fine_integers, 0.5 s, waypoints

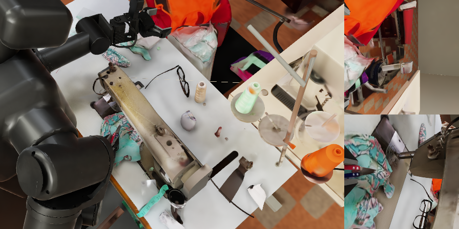R 132 -10 38, 74 47 -47, 54 -84 0, 22. L 569 225 150, 95 -16 -26, -16 -99 3, 107. Camera 48 -454 1085, 27 33 -90, 78 -63 0
13213,-1046,3812,-23728,-6885,-14240,2156,56928,22511,15012,24036,-1616,18293,10660

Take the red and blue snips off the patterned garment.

13139,-670,6192,-23715,-6885,-14249,1449,56928,22511,15012,24036,-1616,18293,10660
